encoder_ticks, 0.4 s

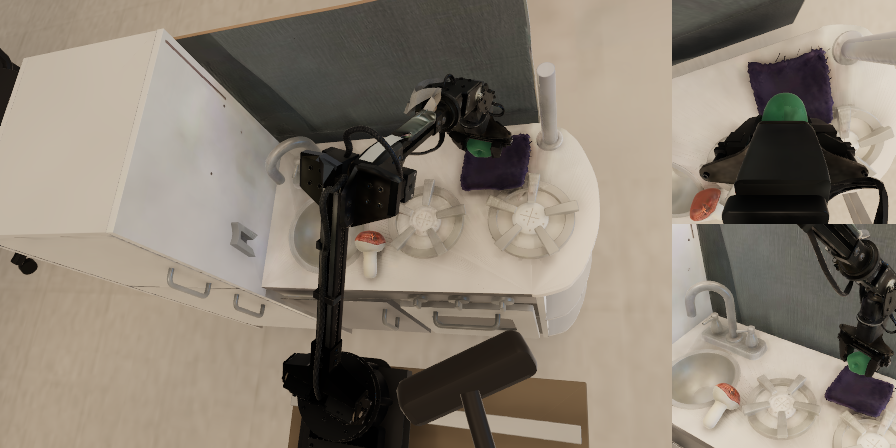R joints -19 48 -10 3 50 -5, 397 -132 87, 3 0 -100, -27 -96 -1, 42. Camera 3 -244 845, 30 39 -87, 13 -92 -37
1835,2599,1940,2079,2618,1993,42

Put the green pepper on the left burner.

1834,2602,1932,2078,2648,2001,36
